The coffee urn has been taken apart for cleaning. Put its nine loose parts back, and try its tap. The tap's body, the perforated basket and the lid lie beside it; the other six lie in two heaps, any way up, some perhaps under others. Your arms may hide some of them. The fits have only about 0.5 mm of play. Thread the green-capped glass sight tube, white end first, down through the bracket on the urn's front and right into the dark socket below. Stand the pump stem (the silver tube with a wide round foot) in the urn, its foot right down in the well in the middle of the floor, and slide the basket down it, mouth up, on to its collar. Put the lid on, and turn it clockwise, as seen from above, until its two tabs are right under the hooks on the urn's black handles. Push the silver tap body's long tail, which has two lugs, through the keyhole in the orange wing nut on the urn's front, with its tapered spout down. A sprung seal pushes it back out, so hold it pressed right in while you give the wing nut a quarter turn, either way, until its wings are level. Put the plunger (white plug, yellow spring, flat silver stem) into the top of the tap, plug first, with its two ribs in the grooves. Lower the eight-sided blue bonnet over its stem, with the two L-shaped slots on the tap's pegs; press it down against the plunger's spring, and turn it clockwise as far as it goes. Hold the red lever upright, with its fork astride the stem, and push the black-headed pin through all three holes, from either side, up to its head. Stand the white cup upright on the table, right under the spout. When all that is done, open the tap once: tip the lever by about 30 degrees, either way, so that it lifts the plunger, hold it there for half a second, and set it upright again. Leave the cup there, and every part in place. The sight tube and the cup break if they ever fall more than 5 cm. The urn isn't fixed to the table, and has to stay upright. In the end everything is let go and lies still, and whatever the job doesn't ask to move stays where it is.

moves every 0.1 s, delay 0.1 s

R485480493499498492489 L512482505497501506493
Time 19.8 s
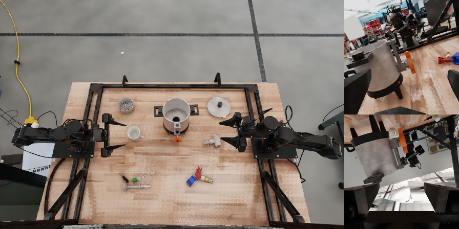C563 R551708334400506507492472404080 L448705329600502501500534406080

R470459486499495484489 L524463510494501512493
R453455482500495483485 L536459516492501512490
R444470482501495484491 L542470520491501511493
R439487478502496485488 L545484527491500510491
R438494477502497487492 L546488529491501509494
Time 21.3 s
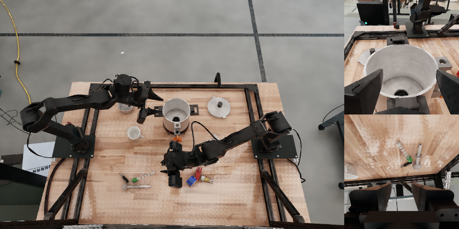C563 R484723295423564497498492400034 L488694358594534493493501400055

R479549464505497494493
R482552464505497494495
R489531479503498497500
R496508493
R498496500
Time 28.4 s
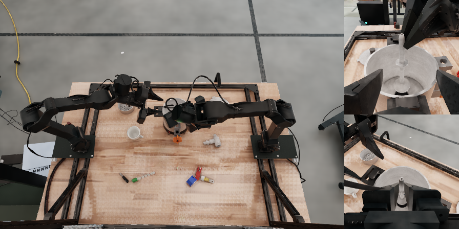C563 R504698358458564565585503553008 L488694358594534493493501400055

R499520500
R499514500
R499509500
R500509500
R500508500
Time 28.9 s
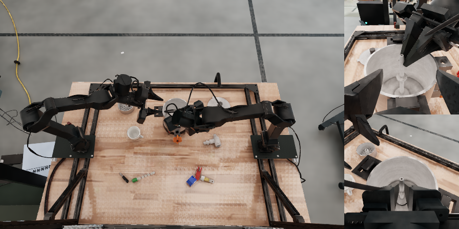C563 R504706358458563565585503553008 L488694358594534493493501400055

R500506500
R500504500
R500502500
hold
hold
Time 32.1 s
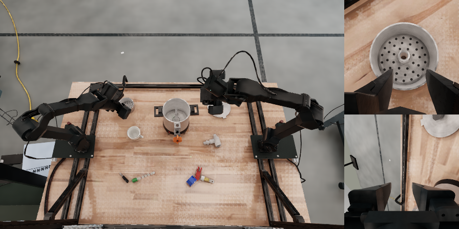C563 R540693378473573563494564423037 L431739383530587540580500440034

R519538510489525520500
R520541510488526521500
R522544507489526521505
R524546504489526521505
R527547501490527520505
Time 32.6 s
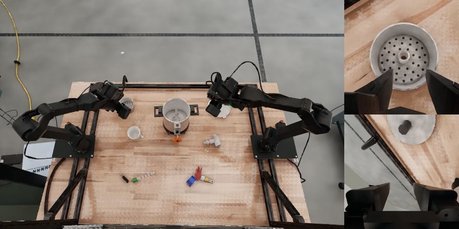C563 R551713383476575561440538430043 L431739383530587540580500440034

R529546500490527520500
R531545498490527521500
R532545495490526521500
R520527496494516512500
R506508499498505504500
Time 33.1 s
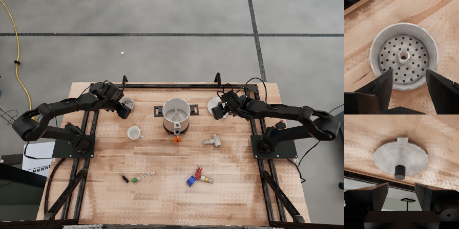C563 R566735381479577560407503463046 L431739383530587540580500440034

hold
hold
hold
hold
L502507505
L504514510
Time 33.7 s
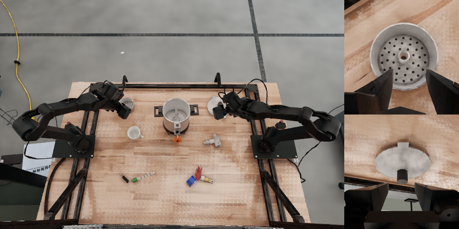C563 R567736381478577560406501465046 L431739383530587540580500440034

L505518513
L506518513
L505516510
L505514507
L503509505
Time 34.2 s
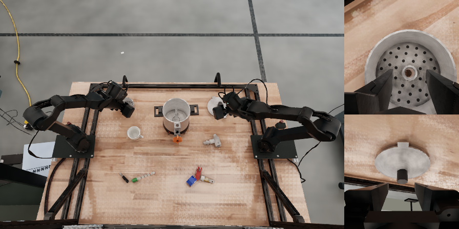C563 R567736381478577560406501465046 L433747389530587540580500440034

L502506503500499500500
L501503501500499500466
L500501500500500500466
L499501500500500500480
L499501500500500500485
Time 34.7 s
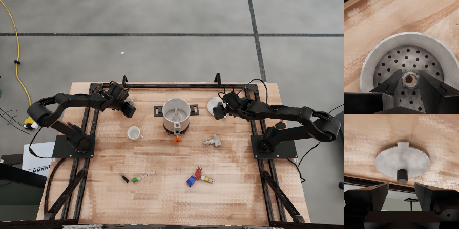C563 R567736381478577560406501465046 L434749390530587540580500440016

L499501500500500500485
L500501500500500500485
L500496499
L500490500
L499480500
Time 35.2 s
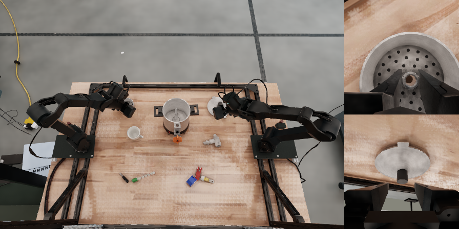C563 R567736381478577560406501465046 L434748389530587539580500440016

L499472499
L499466498
L499466498
L500478499
L500492500
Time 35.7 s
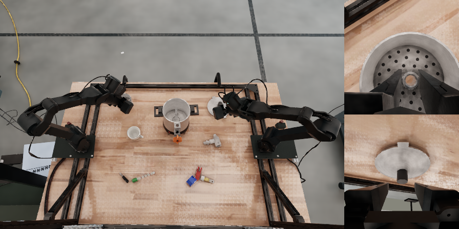C563 R567736381478577560406501465046 L434735389530587539580500440016

hold
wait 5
L520481504500505500490
L539462507500510500490
L549451503501514499490
L548454497500515500490
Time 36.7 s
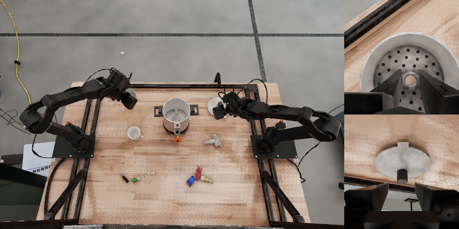C563 R567736381478577560406501465046 L443724391533586537574500433016

L548456492500516501490
L549456489500516500490
L550458484500517500490
L551460481500518500490
L551466476500519500490
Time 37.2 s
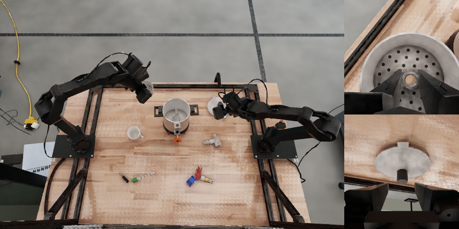C563 R567736381478577560406501465046 L469702386543586527553500415016

L551470472500519500490
L552481465500520500490
L552487460501521500490
L547496458501520500490
L542501457500519500490
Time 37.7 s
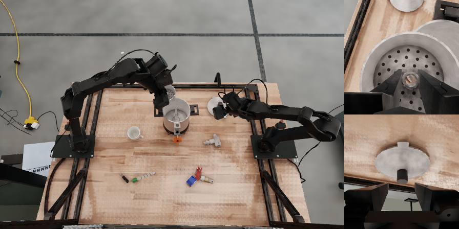C563 R567736381478577560406501465046 L495692370549586511520500402016

L527509471500512500490
L514517485500506500490
L504513496
L501506499
hold
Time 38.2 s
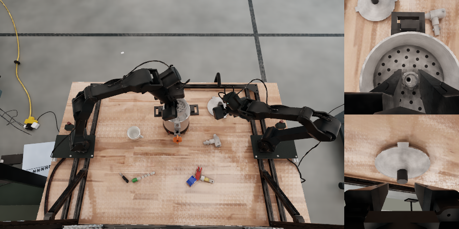C563 R567736381478577560406501465046 L505696359550586503505500400016

hold
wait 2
L500503500
L500506500
L500507500
L500508500
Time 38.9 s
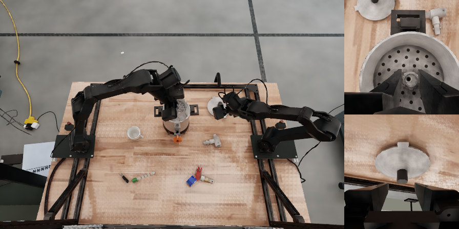C563 R567736381478577560406501465046 L505698359550586503505500400016

L500510500
L500511500
L501518500
L501524500
L501523500
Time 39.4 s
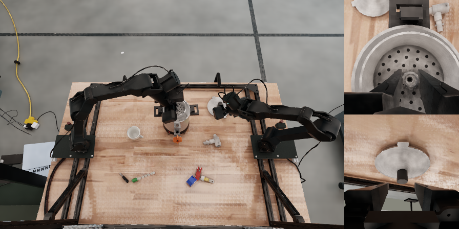C563 R567736381478577560406501465046 L505705359550586503505500400016

L500519501
L500513500
L501509500
L501504500
hold
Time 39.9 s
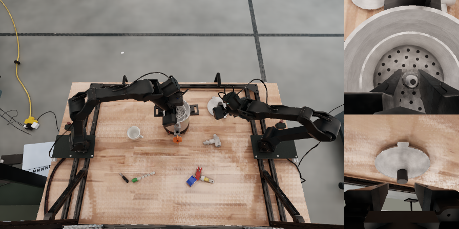C563 R567736381478577560406501465046 L505712359550586503505500400016

hold
hold
R495511511 L499500499499500501514
R491524522501500500500 L500500499500501501510
R491522521 L500499500500501500508
R494515512
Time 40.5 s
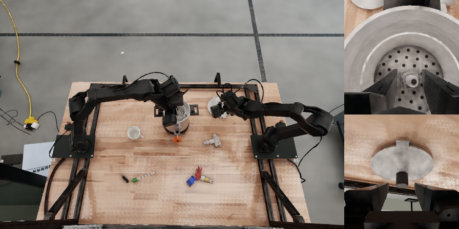C563 R565741386478577560406501465046 L505712359550586502504500400024

R498509506 L496495500
R499506504 L493489499
R500503502500500500460 L486476498
R500501501500500500460 L479465499
R500501499500500500466 L476457494501496495511
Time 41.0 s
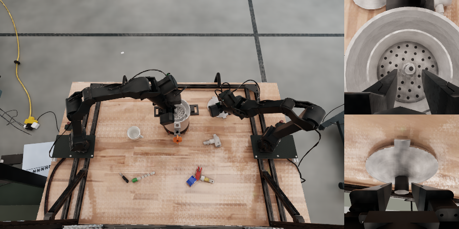C563 R564745389478576561406501465029 L501706359550586502504500400024

R501501499500500500477 L476454491502491491511
R501501500499500500477 L473455485502487485526
R501501500499500500477 L470454484502484481520
R500492499 L481473490501490487512
R501485499 L494491497500496496500
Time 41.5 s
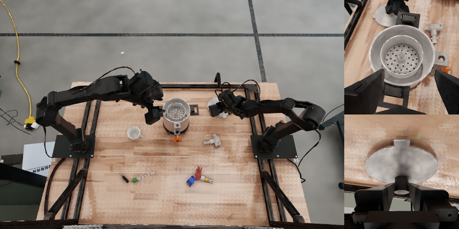C563 R564744389478577560406500465024 L488684354566574516523501403053

R501470497
R502459496
R501472497
R501490499
hold
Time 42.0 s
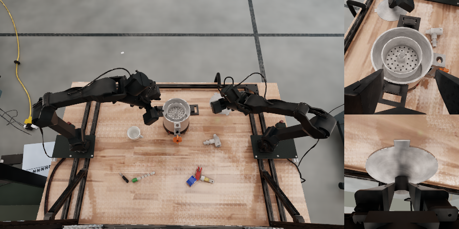C563 R564732388478577560406501465024 L487683353566573517524501403054

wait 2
R483481504499494498490 L497505507500510493500
R465463507498487496490 L494511512500520487500
R458451507498483496490 L489513513503524483500
R461452505497482496490 L486508510505522481500
R464450499497481497490 L490504506503512489500
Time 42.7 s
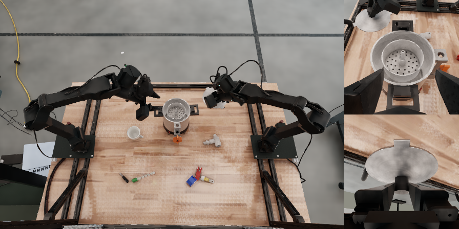C563 R551718390471580553414503449024 L484687358580560499500499400054

R466449494497479497490 L496501501501504496500
R467448489498477497490
R467448486498475497490
R467451481498472497490
R466453477498469498490
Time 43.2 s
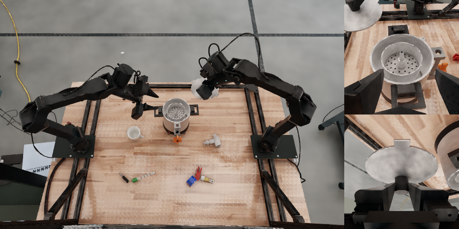C563 R534693387458584535440503420024 L483688359584554494493501400054

R467463473498467499490
R469471471499466500490
R468486470499465501490
R469496470499466503490
R468511470499466505490
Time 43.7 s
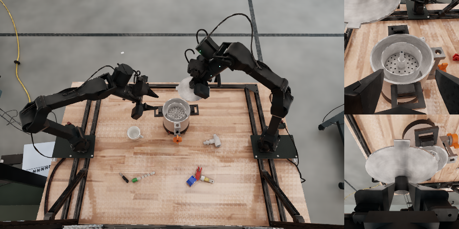C563 R517679373446584503494499400024 L483688359584554494493501400054

R468519470500466506490
R470524471500468507490
R473523471499470509490
R484522481499481507490
R493522491500491503490
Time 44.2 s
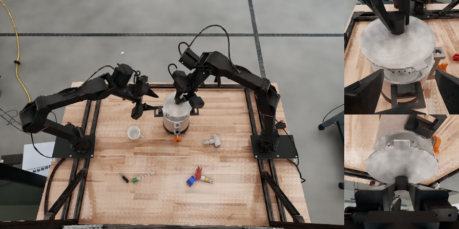C563 R502689359444577470546500411024 L483688359584554494493501400054

R498512499
R499503499
hold
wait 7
R501504501
R501508501500498500490
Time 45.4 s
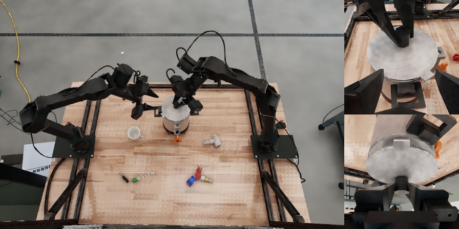C563 R501694357444576468550500413024 L483688359584554494493500400054

R501509501
R500509501
R500508501
R500508501
R500505501499507501490
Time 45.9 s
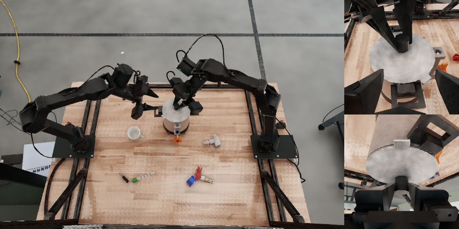C563 R502698358445576467552500414024 L483688359584554494493500400054

R499501501499514501490
R499501501499518500490
R500501501499518500490
R500501502499518500490
R499501502499518500490
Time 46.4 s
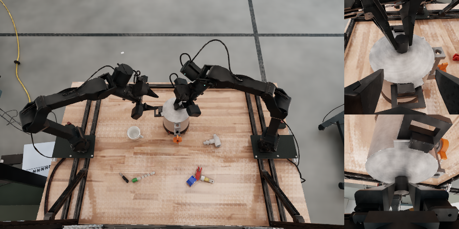C563 R501698358437575481529501404024 L483688359584554494493500400054

R500501502499516500490
R500501502500513500490
R500502501499510499490
R500501501499508499490
R500501500500505500490
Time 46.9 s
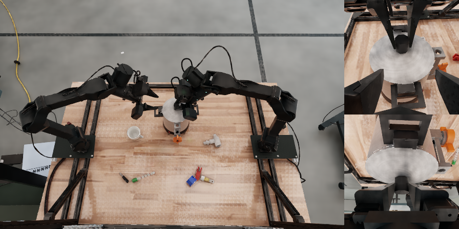C563 R501698359435576496507500400024 L483688359584554494493500400054

hold
hold
hold
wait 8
R500500500500499500515 L504513480509510505500
R500500501500500500515 L509525459519520510500
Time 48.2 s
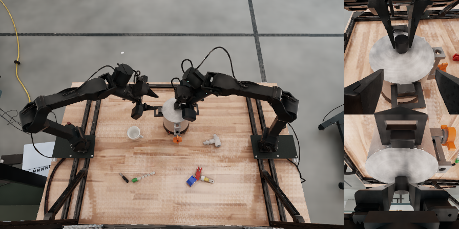C563 R501698359434575498504501400024 L483688357584554493491502400054

R501500500500500499513 L505531450524526512496
L499528454523526511500
R505494500 L495527457522526510495
R509490501 L493528457522527509500
R520482497502497499500 L491527458522527508495
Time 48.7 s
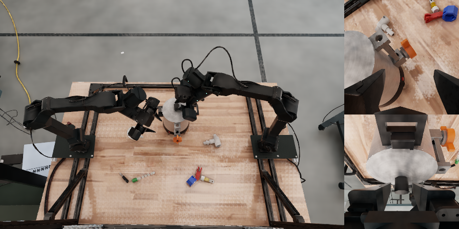C563 R502697359435576498504501400037 L483702334567573483446531422050

R529475495504495497500 L490527459522527508500
R528486486509486491500 L488526462522528507500
R523501478514479487500 L486526463521528507500
R522509475516475486500 L484527465521528507495
R523509477515474486500 L483526465521529506500
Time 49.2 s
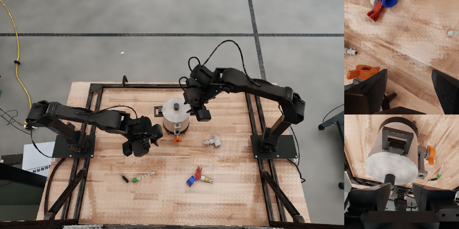C563 R514692352446584495527512405037 L477714314548586484414543472045

R523511479514473486506 L482526468521529506495
R523514480513472486506 L481525469521529506500
R523522482512472486505 L479526472521529505500
R524527483511472486500 L478526474520530505500
R524534484510472487500 L477525478520530505500
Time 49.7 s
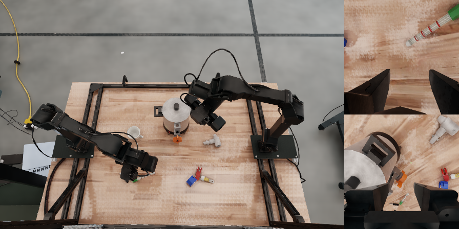C563 R526699341470595494572518433043 L467727298533594495412533533040

R524538484510471487500 L476523479520531504500
R526545486510471486500 L475521482519531504494
R527548487509471487500 L475519484519531504494
R532549489507471487505 L475518486519531503494
R534548490506471487505 L475517488519531503500
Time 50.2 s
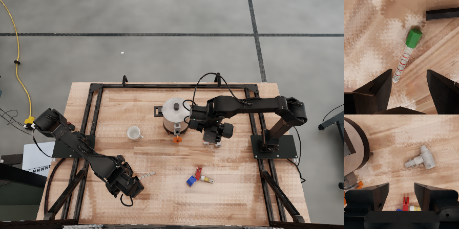C563 R540720334495600499598505480045 L455737289527596510443508582035

R539546491505471486500 L485510493511518502500
R541545493505470486500 L495503498504506501500
R525525497503482492500
R508508499501494498500
hold
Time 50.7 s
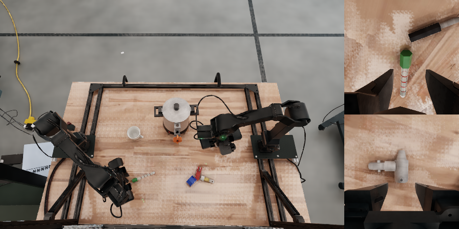C563 R556738331512599507597487522048 L449740286528595516462495592033

hold
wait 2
L506516502500501499500
L511531504499503499500
L510530504
L506519502
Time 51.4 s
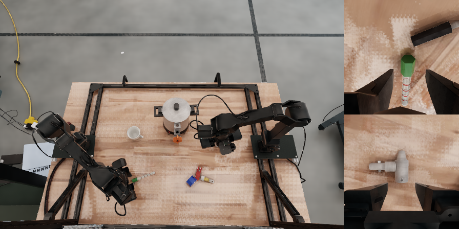C563 R556738331512599507597487521048 L452748287529594515464496593033

L503510501
L501507502
L501503500500500500467
L500501500500500500467
L499501500500500500480
